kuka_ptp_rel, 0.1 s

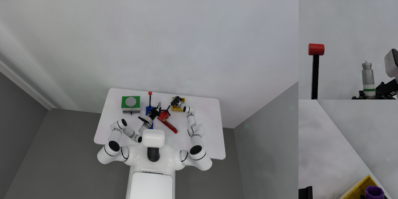R joints 53 110 -83 -22 44 26 -65, 608 -209 60, 68 14 -72, 63 -62 48, 31. L joints -61 -115 18 -68 45 79 24, 453 -32 181, 87 -49 -7, -48 -87 12, 21. Camera -170 18 1379, 51 3 -86, 6 -100 0

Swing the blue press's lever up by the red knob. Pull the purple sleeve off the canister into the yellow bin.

R: PTP_REL {A1 -0.02, A2 0.01, A3 -0.01, A4 -0.17, A5 -0.12, A6 0.03, A7 0.17}
R: GRIP(41.1)
L: GRIP(10.0)
